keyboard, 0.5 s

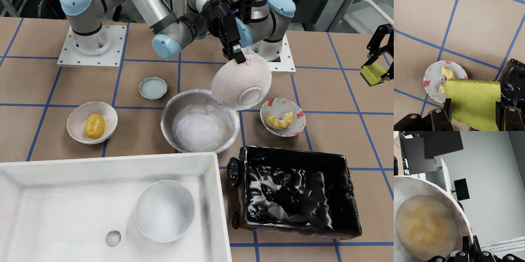R 126 422 440, 32 5 -95, -18 -98 -11, 7. L 467 447 441, -8 100 6, 37 8 -93, 47. Camera 798, 5 86 50, 100 -6 0

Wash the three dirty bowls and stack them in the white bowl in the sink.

R> x7 L> a1 x40
